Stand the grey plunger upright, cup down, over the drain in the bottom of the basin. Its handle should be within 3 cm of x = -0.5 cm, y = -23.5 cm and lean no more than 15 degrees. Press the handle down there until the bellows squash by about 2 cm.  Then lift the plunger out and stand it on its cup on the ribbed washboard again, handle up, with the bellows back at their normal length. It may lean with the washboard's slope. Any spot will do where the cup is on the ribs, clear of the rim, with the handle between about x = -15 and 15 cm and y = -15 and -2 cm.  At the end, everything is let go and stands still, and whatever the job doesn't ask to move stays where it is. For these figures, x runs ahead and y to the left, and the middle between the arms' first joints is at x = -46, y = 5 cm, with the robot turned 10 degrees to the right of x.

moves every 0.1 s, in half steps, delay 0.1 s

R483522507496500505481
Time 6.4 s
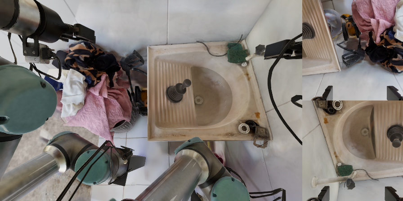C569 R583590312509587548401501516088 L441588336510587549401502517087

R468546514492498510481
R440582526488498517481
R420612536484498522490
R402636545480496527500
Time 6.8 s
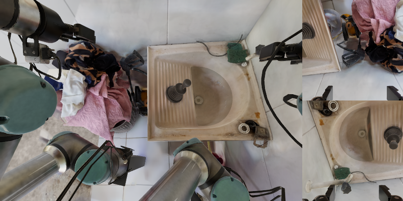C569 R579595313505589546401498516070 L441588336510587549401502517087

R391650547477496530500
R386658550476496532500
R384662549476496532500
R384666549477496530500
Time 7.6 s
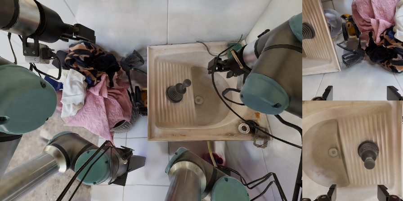C569 R554632325481594529404476515068 L441588336510587549401502517087

R398666544481498523500
R414646536485498520500
R426626530488498517500
R449588521492498512500
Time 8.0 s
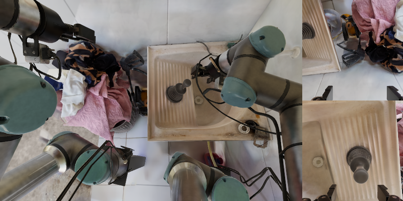C569 R542652330471593522407468516068 L441588336510587549401502517087

R468556512496498507500
R483530507
R490514503
R495506502
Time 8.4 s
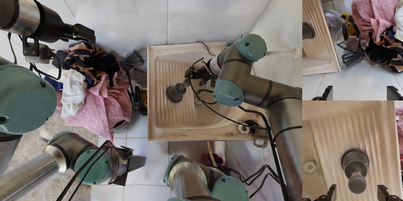C569 R537660332468593519408465517068 L441588336510587549401502517087

R497504501
hold
hold
hold
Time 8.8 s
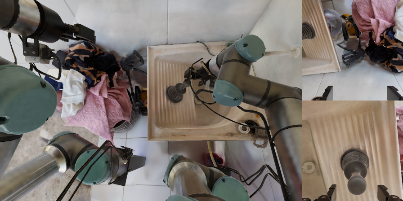C569 R536661332467593519408464516068 L441588336510587549401502517087

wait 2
R490522509
R481546519
R475562523
R473570524
R474568521
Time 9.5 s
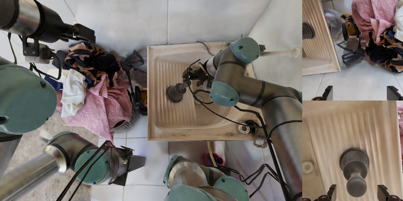C569 R535665334467593519408464516068 L441588336510587549401502517087

R477564518
R483548511
R489532507
R494518504500502500460
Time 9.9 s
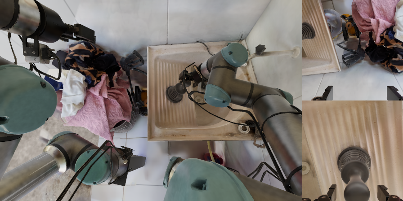C569 R532672336467593519408464516068 L441588336510587549401502517087

R497510501500502500460
R500504500500500500460
R500502500
R500500500500500500460
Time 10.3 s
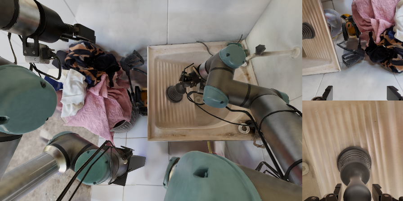C569 R531674337467593519408464517047 L441588336510587549401502517087

R500500500500500500460
R500498500500500500460
R500498500500500500460
hold
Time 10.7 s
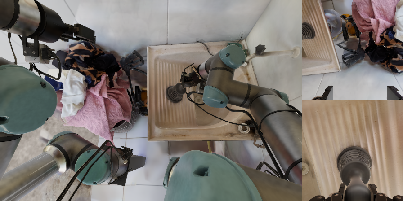C569 R531674337467593519408464517041 L441588336510587549401502517087

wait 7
R516476501
R531454502499500496490
R578458512498500480490
R620472520498500463490
R657496530498500451490
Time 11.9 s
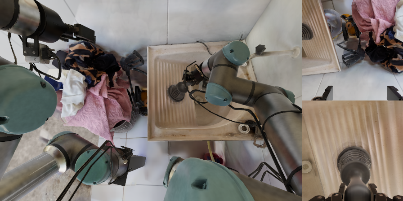C569 R535670337470593519407467517041 L441588336510587549401502517087

R680514536497500440490
R679552538497500440490
R669584537497500442490
R626626526498500455490
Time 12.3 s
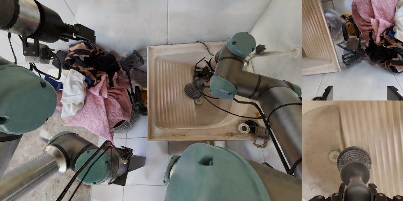C569 R555672341491598518402488517041 L441588336510587549401502517087

R583658518498500468490
R544680507499500483490
R518690502499500491490
R503670499
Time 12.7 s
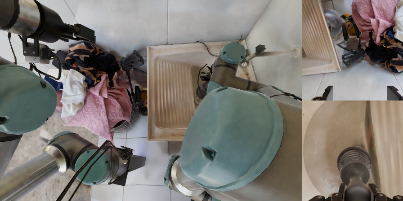C569 R567689344506598518401504517041 L441588336510587549401502517087

R497648497
R496604494
R498568495
R498538495
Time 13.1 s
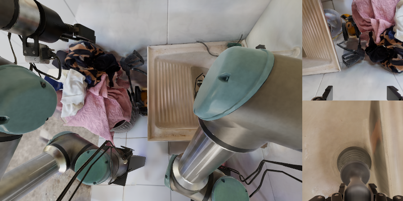C569 R567706345508598517402505517041 L441588336510587549401502517087

R499520497
R499510497
R499506497
R499504497
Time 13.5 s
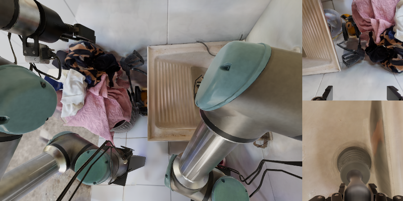C569 R567710344508598517402505517041 L441588336510587549401502517087

hold
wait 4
R498512499
R496526501
R496536501
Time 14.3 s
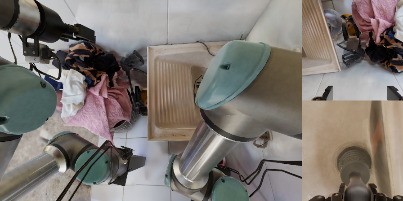C569 R567710344508598517402505517041 L441588336510587549401502517087

R496542499
R498544499
R500544500
R502542501
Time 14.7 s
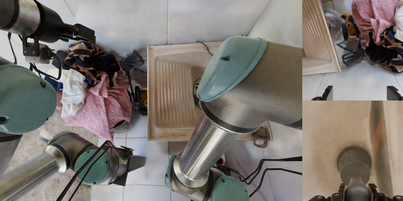C569 R567715344508598517402505517041 L441588336510587549401502517087

R502540501
R500530500
R500520500
R500512500
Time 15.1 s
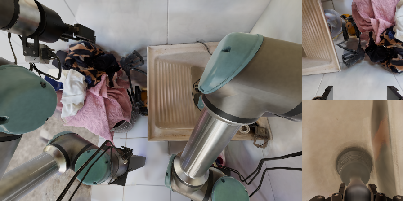C569 R567719344508598517402505517041 L441588336510587549401502517087

R500508500
R500504500
hold
hold
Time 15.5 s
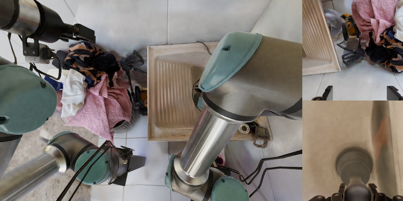C569 R567720344508598517402505517041 L441588336510587549401502517087

hold
R502472501
R503440499
R504390499
R506348500
R509316499
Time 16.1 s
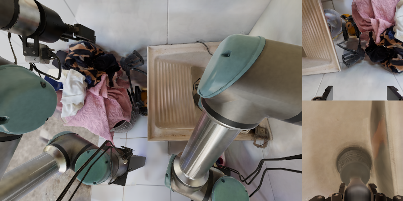C569 R567714344507598517402505517041 L441588336510587549401502517087

R508296501
R496288499501500504490
R485284499499500508490
R441312499502500526490
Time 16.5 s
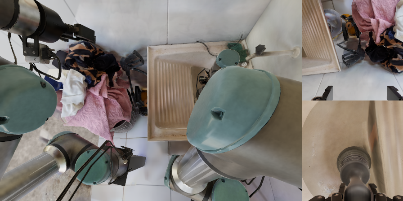C569 R567692344507598517402504517041 L441588336510587549401502517087

R402340496503500541490
R366384497504500556490
R343418495503500565490
R347458496505500561490
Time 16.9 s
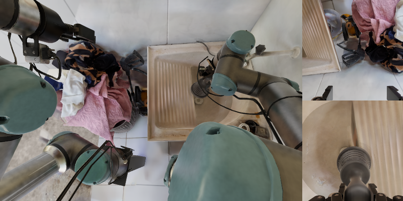C569 R557672344493598517402490517041 L441588336510587549401502517087

R357486498503500554490
R390514500502500539490
R418534499502500526490
R445544500501500515490
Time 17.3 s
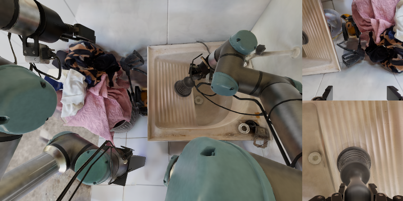C569 R541669344471594519407468516041 L441588336510587549401502517087

R461546502501500509490
R476536502
R485524501
R491514501
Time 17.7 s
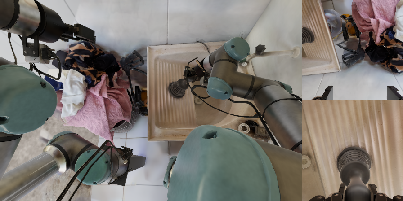C569 R535674344467592519408464516041 L441588336510587549401502517087

R496506501
R497502501
hold
hold
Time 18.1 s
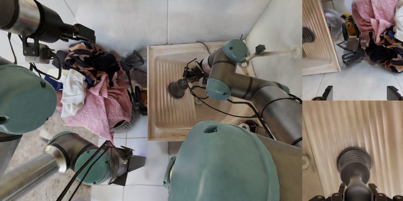C569 R535676344466592519408463516041 L441588336510587549401502517087

hold
R500500500500500500528
R500500500500500500528
R500500500500500500528
R500500500500500500528
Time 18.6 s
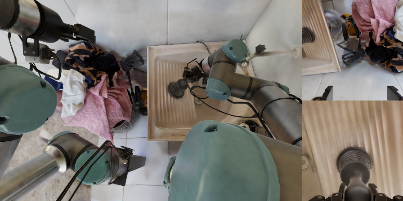C569 R534676344466592519409463516044 L441588336510587549401502517087

R500500500500500500522
R500500500500500500505
hold
hold
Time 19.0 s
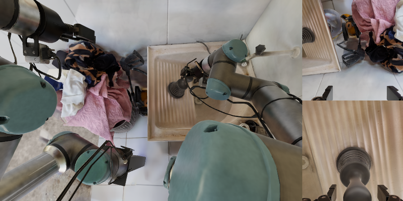C569 R534676344466592519409463516069 L441588336510587549401502517087

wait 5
R510474495500500500519
R521448488498500499519
R528412486500500500519
R531384483501500498519
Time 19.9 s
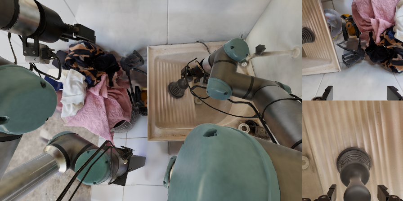C569 R535673343466592519409463516076 L441588336510587549401502517087

R526380486
R521382488
R513412492
R508440494
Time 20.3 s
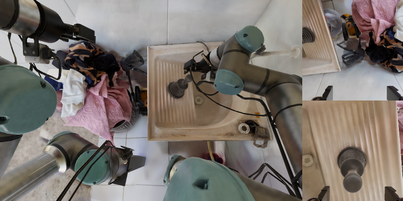C569 R538660342466592519408463516087 L441588336510587549401502517087

R505466498
R504482499
R503490499
R502494501
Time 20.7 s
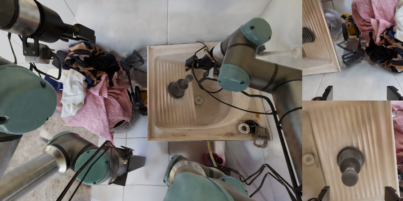C569 R539655341466592519408463516087 L441588336510587549401502517087

hold
hold
hold
hold
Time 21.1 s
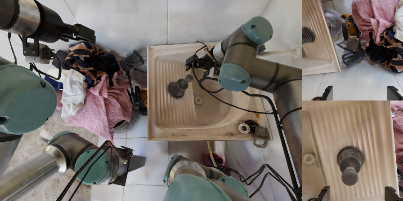C569 R539654341467592519408463516087 L441588336510587549401502517087

hold
hold
hold
hold
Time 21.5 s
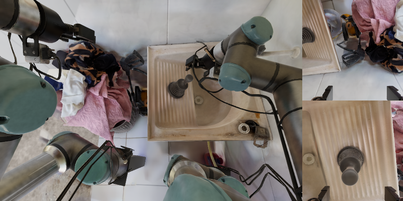C569 R539654341467592519408463516087 L441588336510587549401502517087

hold
hold
hold
hold
